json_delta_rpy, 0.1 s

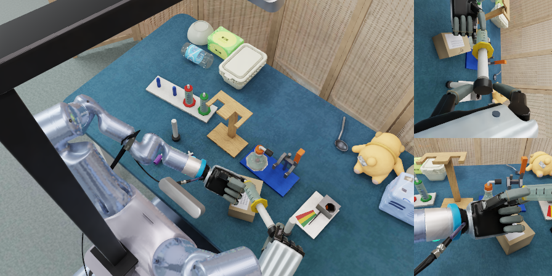R 214 -235 252, 73 44 -52, 58 1 81, 31, tips 3 73 131, 5 127 139, -7 87 84, -25 86 81, -44 91 80. L 285 -99 193, 0 -77 63, 50 -55 -67, 30, tips -1 68 136, 1 122 144, 11 83 87, 29 84 82, 48 90 80. Camera -112 -302 1196, 38 34 -86, 67 -74 0

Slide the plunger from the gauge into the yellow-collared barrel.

{"right": {"position": {"x": 4.5, "y": 9.3, "z": -3.6}, "rotation": {"roll": 0.1, "pitch": 0.1, "yaw": 0.2}, "grip": 0.00}, "left": {"position": {"x": -0.8, "y": -0.4, "z": 0.3}, "grip": 0.00}}
